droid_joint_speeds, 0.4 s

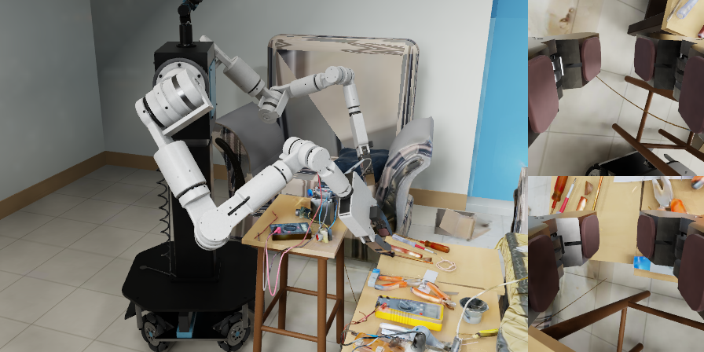R joints 123 -64 61 101 42 -74 -126, 641 -320 148, 54 39 -74, -20 -80 -57, 45. L joints -136 -82 127 -78 -44 88 -36, 683 194 144, 20 -39 -90, -11 -92 37, 38. Torso joints 16. Base. Camera 245 -1936 956, 1 94 -34, 100 -1 0

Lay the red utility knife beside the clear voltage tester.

[-0.14, 0.08, 0.09, 0.13, -0.05, 0.00, 0.07, 0.56, 0.00, 0.00, 0.00, 0.00, 0.00, 0.00, 0.00, 0.63, 0.000, -0.002, -0.004, 0.100]
